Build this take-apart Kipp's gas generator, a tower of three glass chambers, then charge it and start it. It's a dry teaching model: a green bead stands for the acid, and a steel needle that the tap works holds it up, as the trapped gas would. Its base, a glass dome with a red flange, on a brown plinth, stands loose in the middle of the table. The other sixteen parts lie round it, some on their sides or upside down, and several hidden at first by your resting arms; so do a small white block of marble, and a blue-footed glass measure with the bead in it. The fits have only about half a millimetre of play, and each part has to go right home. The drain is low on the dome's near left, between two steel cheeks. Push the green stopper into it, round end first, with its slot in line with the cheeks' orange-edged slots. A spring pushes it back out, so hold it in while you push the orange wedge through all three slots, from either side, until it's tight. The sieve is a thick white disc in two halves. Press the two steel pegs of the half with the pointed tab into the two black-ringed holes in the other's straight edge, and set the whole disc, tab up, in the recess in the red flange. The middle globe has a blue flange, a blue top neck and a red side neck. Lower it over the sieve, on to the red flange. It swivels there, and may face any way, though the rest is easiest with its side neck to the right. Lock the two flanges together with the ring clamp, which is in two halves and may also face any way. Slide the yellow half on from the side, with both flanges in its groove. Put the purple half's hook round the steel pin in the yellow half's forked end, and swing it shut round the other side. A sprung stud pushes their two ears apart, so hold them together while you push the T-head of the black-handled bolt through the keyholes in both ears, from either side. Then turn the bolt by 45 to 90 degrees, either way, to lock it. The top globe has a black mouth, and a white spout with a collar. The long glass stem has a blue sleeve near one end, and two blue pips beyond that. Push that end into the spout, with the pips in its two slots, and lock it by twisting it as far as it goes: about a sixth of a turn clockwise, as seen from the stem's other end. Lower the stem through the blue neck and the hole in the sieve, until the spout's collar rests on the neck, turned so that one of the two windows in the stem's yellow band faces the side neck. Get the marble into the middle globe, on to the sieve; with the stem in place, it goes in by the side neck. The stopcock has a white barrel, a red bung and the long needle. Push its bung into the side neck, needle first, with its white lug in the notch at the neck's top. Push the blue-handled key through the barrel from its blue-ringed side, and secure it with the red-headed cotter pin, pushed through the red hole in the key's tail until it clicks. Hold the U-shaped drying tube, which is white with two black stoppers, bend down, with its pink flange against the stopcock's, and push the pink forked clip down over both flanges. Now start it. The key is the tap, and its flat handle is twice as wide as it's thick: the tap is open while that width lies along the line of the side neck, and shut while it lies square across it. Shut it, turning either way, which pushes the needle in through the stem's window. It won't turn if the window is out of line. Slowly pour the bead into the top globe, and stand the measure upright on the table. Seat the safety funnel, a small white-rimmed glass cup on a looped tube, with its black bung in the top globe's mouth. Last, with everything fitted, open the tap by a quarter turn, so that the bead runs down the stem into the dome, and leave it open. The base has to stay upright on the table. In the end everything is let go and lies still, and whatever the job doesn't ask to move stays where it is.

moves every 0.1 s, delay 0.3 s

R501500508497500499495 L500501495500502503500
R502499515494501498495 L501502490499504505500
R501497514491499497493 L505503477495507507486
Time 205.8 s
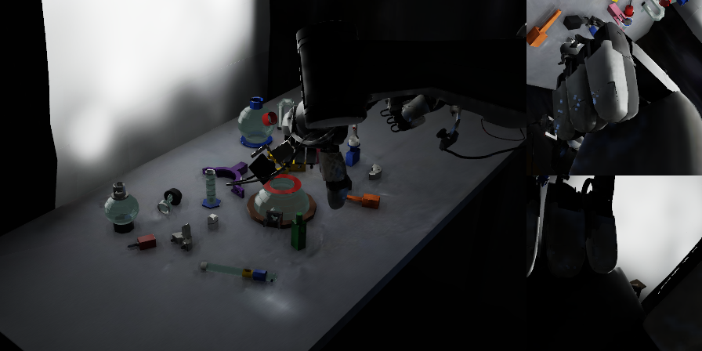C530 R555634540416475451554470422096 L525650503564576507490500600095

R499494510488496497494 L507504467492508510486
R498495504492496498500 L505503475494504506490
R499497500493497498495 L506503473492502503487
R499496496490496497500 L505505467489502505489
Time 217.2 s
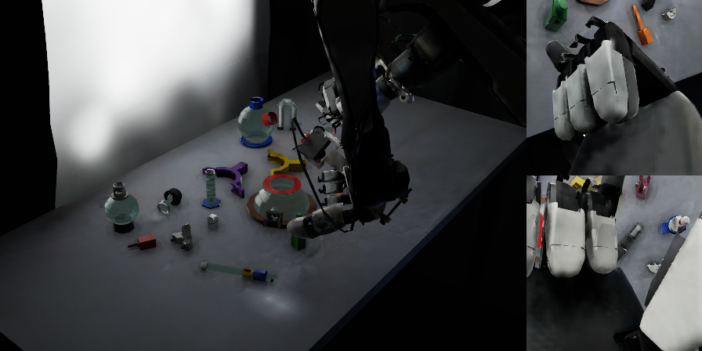C530 R534638573481545587562436546063 L516652479450587495550533580063

R494511494509489498500
R496510496508491498500
R496509496507493498500
R497508496506494498500
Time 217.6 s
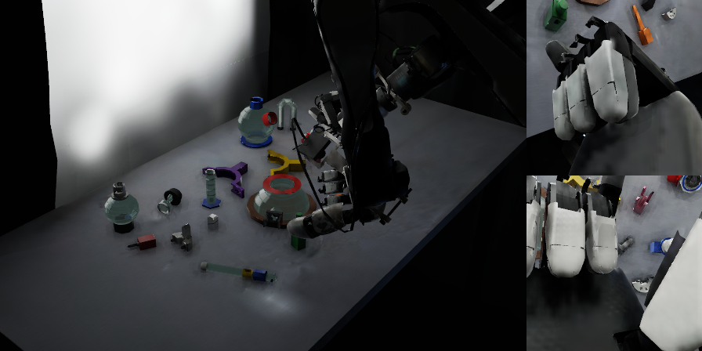C530 R530640571466531589553428545063 L516652479450587495550533580063

R497508495505494499500
R497508496505493499500
R498507497504495499500
R500505500
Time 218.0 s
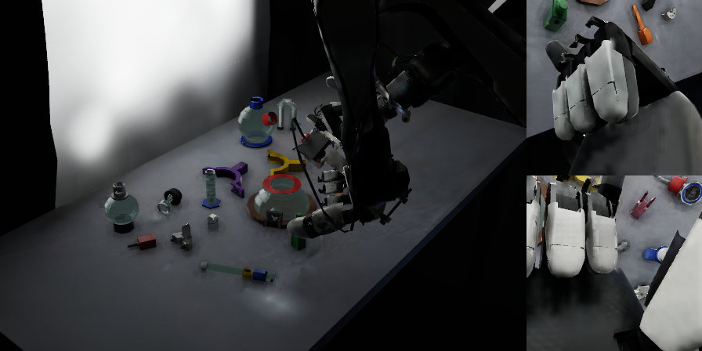C530 R529642569458523588548423543063 L516652479450587495550533580063

R500503500
hold
hold
hold
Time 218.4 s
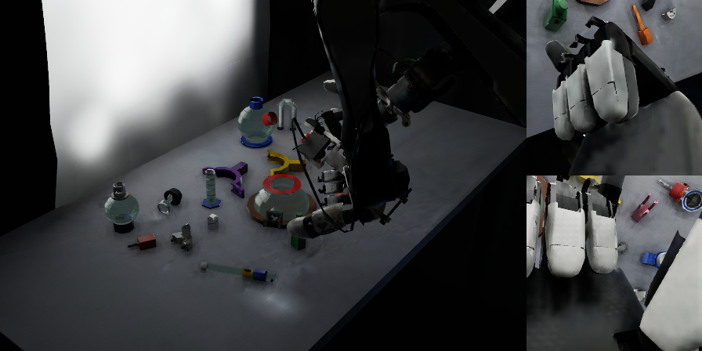C530 R528644569454521587545422542063 L516652479450587495550533580063

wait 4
L498501498501497498500
L497502497501493496500
L495503495502489493495
L495504495504486491495
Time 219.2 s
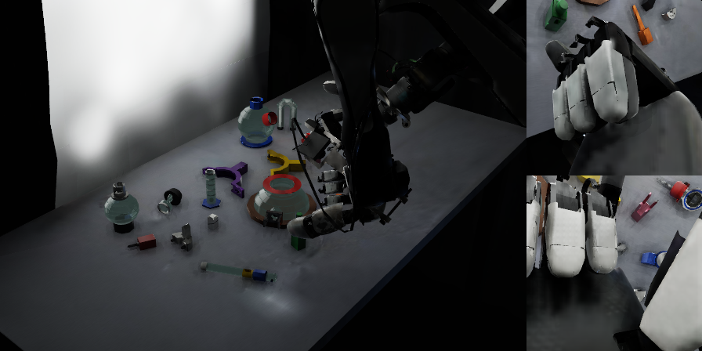C530 R528644569454521587545421542063 L516652479451587495550532581063

L494504496505485491494
L494506495504485491495
L494506495504485491495
L494505494504485491500
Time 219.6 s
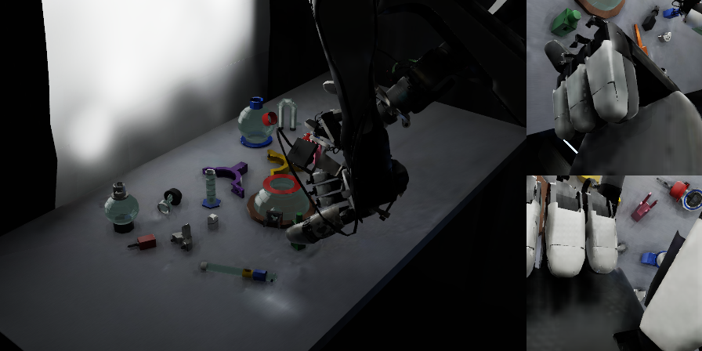C530 R528644569454521587545421542063 L514654476464593491536523590059

L494505494504485491495
L493505494504485491495
L492505495505485491494
L492505494505484492500
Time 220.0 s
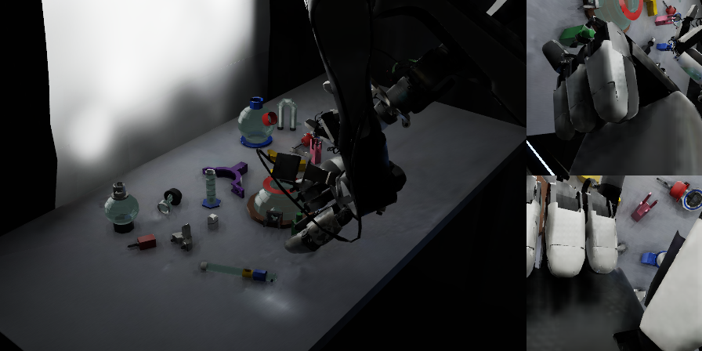C530 R528644569454521587545421542063 L511656474479597489518514597055

L492505494504484492495
L494506494505485491500
L493505496505485492495
L491504496505485492500
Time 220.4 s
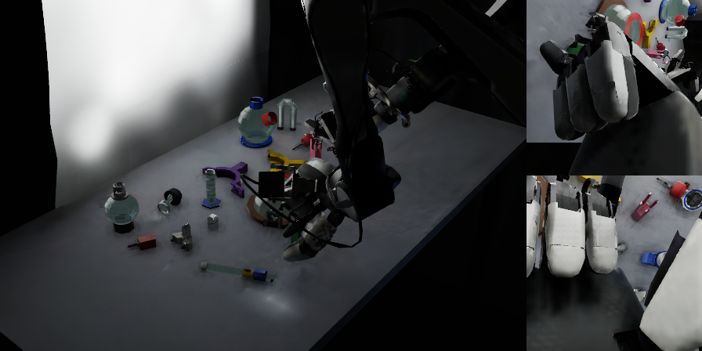C530 R528644569454521587545421542063 L508659471494600492496508600050

L492504496505485491494
L491504495505485492500
L490503494505484493500
L489502494505485493500
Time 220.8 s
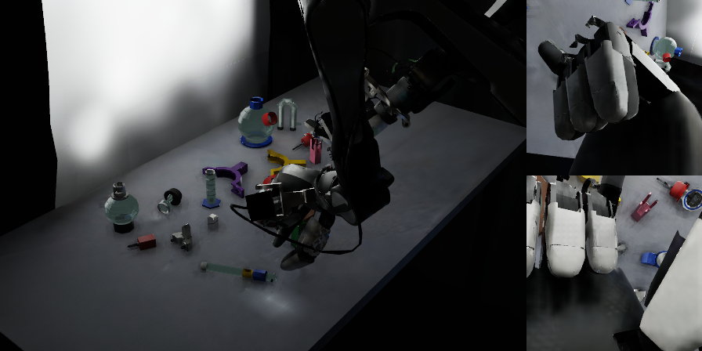C530 R528644569454521587545421542063 L506661469509600499474503597045

L490503494505485492500
L490503493504485493500
L493501496502491496500
L494500498502493496500
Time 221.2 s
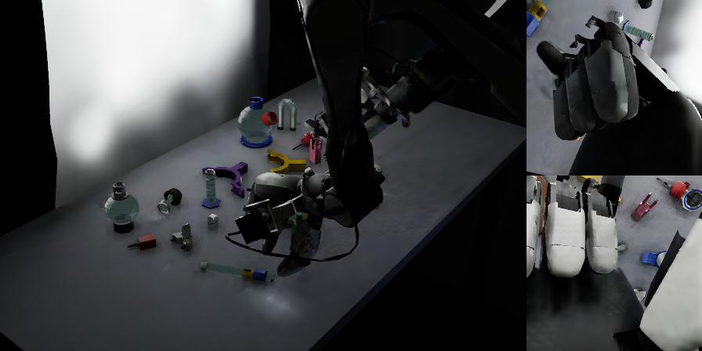C530 R528644569454521587545421542063 L503663466521597510453501588043

L494500497503491495500
L493501495502490495500
L493500496503490495500
L493500496503489494500
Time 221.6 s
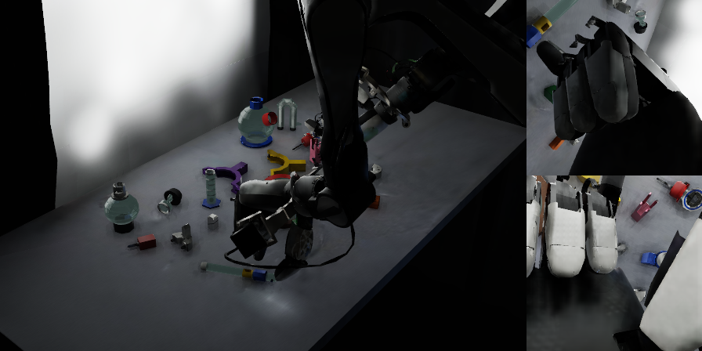C530 R528644569454521587545421542063 L500664464526595517441502580043

L492500496503490495500
L495499498502495498500
L497499499
hold
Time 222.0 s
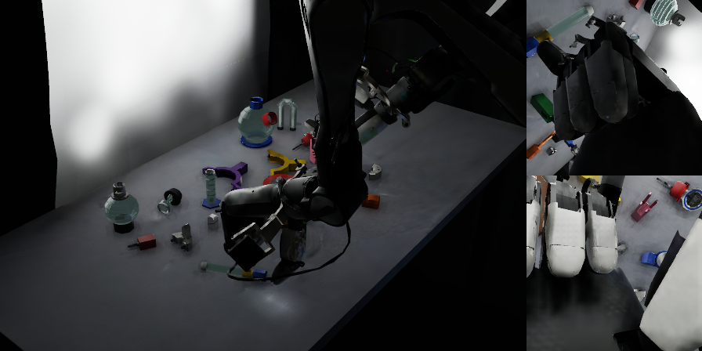C530 R528644569454521587545421542063 L498664463531591526429504570043

hold
L503502507502501498500
L506505514504502496500
L509508524507504492500
L512511532510504489500
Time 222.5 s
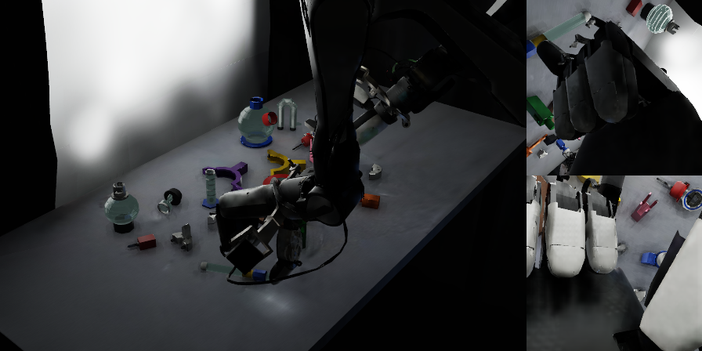C530 R528644569454521587545421542062 L498664463531591527429504570043

L507508523507503493500
L506508523506503493495
L510510530509504491495
L506508524507503493500
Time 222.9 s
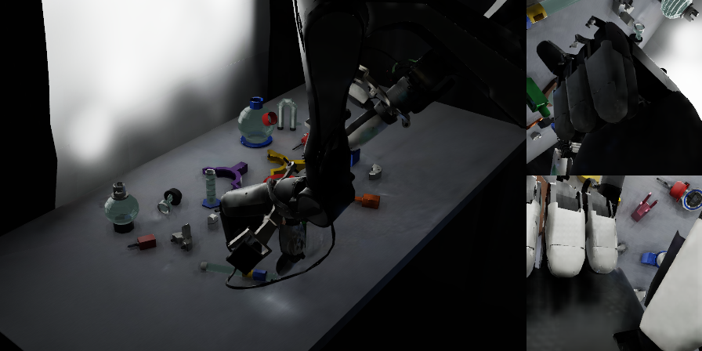C530 R528644569454521587545421542062 L501667473542584535432503574043

L508509524506503492500
L511509530508504490500
L507507524507503494500
L508508521506502494500
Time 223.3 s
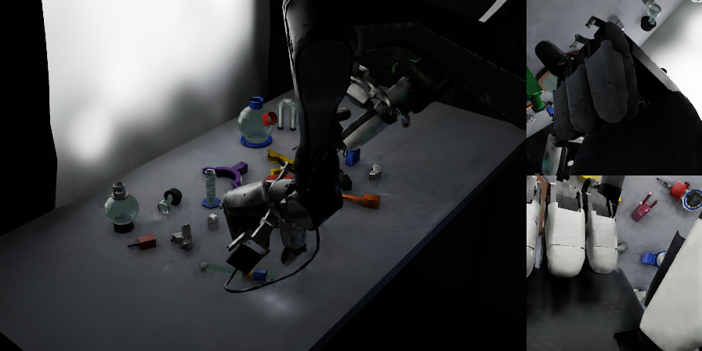C530 R528644569454521587545421542062 L505670482553574540436504577040

L510509522506502493500
L509509521505503494500
L510508517503502496500
L508508513502501497500
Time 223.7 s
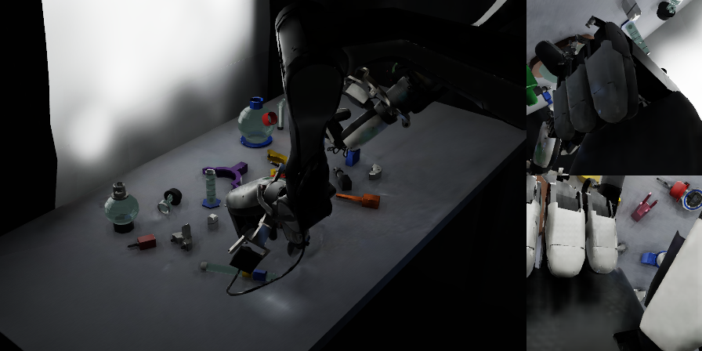C530 R528644569454521587545421542062 L508672491561564546439502579040

L508506511502501498500
L507506509502501498500
L505504506
L504504505
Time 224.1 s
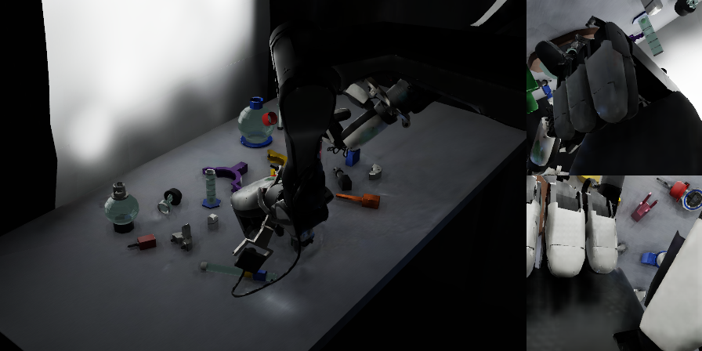C530 R528644569454521587545421542062 L511675497565560547441502581040

L504503505
L506504505
L507504505
L505503504
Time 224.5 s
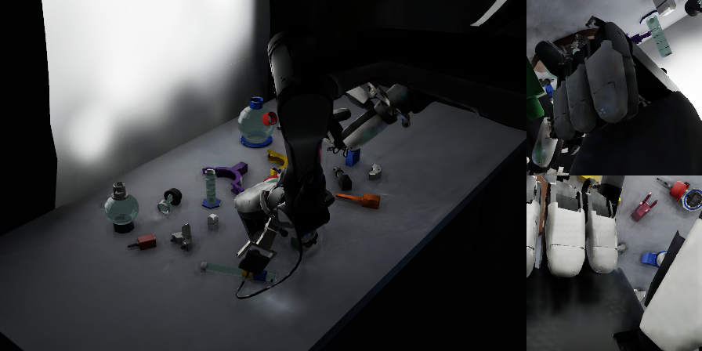C530 R528644569454521587545421542062 L512676499566559547441502581040

L504502503500500499462
L504502503500501499462
L503501501500501499478
L501501500500500500483
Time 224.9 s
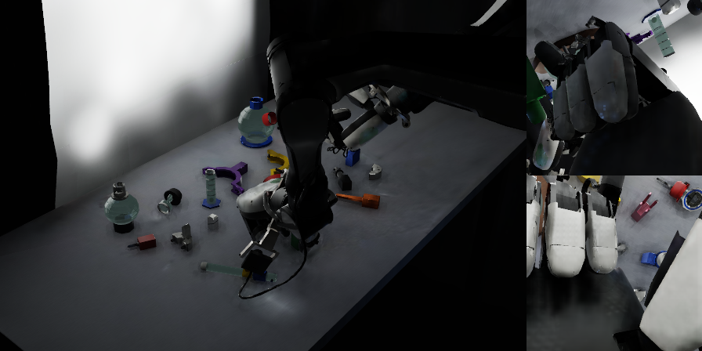C530 R528644569454521587545421542062 L513677500566559547441501581025

L501501500500500500483
L502500500500500500483
hold
hold
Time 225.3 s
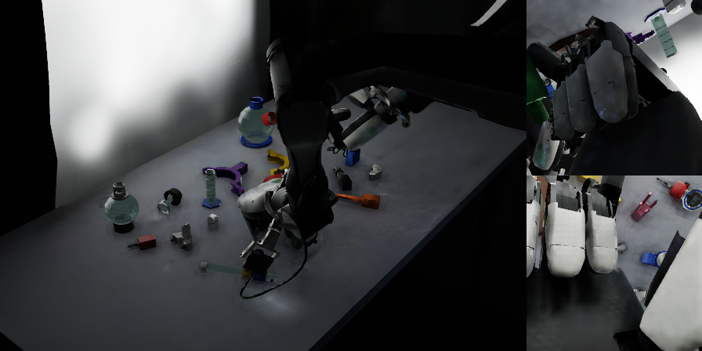C530 R528644569454521587545421542062 L513677500566558547441501581020

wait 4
L498490499499501503490
L497480498498502506490
L496476498498504510490
L493476499499505513490
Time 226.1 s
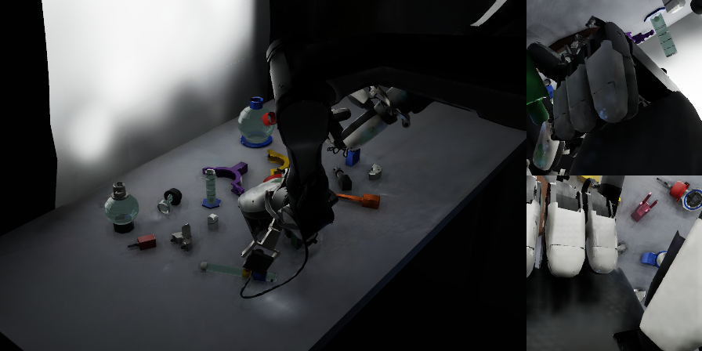C530 R528644569454521587545421542062 L514677500565560546442501581020

L495481498498506514490
L496485497497507515490
L498489498497508516490
L498491499498508516490
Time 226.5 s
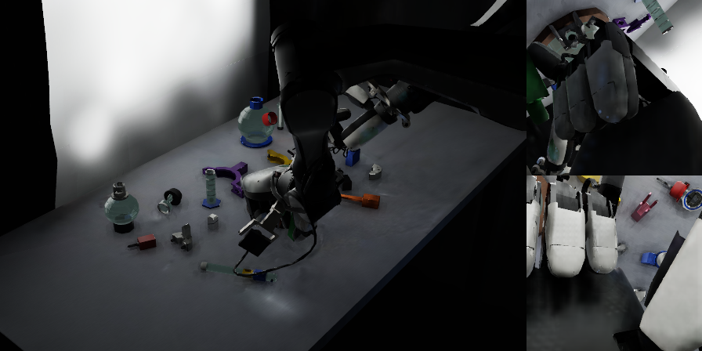C530 R528644569454521587545421542062 L511670498556573538449495586020

L500495499498508515490
L500499499497508514490
L499500499497508514490
L499501500497509515490
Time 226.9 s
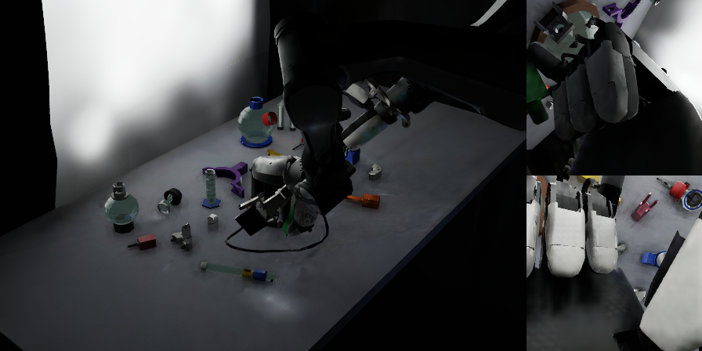C530 R528644569454521587545421542062 L510667498541587528461488591020

L497501501498508515490
L496502501498508515490
L495503501498508516490
L495504501499507516490
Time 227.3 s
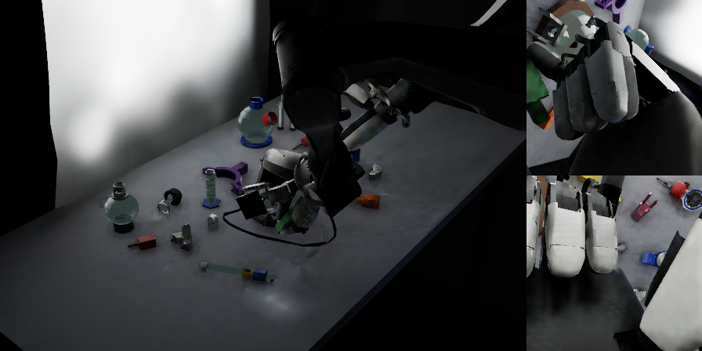C530 R528644569454521587545421542062 L507666497522595520476485596020

L494505502499507516490
L493505501499507516490
L493506501499506516490
L493507500499505516490
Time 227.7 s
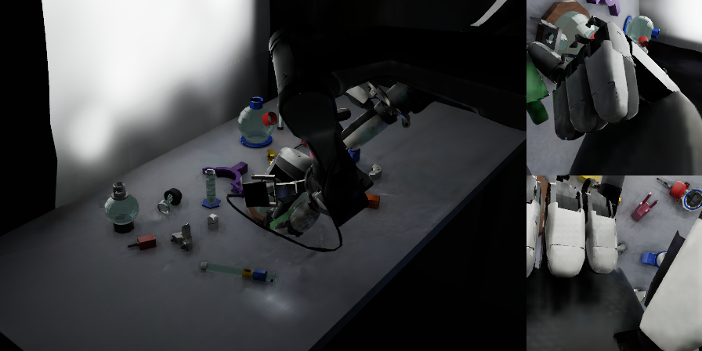C530 R528644569454521587545421542062 L505667498500599516491484598020

L493508500499505516490
L493508499499505517490
L493509498499505517490
L493509497499504517490
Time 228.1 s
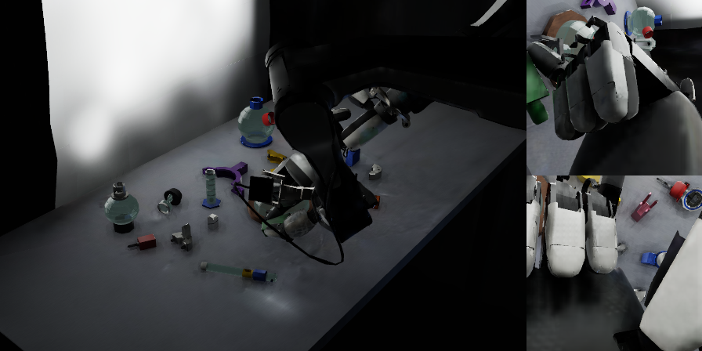C530 R528644569454521587545421542062 L502668498478596516504485599020

L493511495499503516490
L494512495500503515490
L496514495500502511490
L497514496500500507490
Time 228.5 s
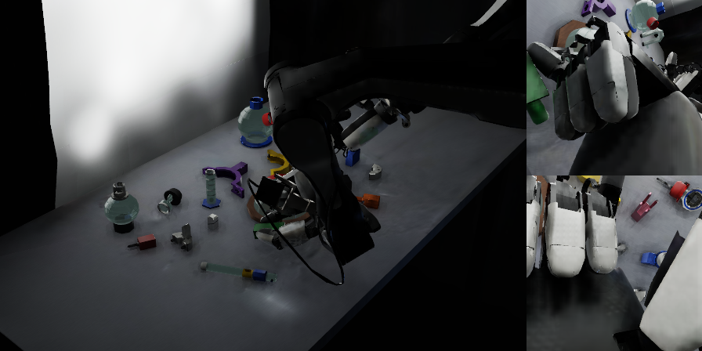C530 R528644569454521587545421542062 L499670497455588516513489598020

L498512498500500505490
L499507499
L499506499
L499506500
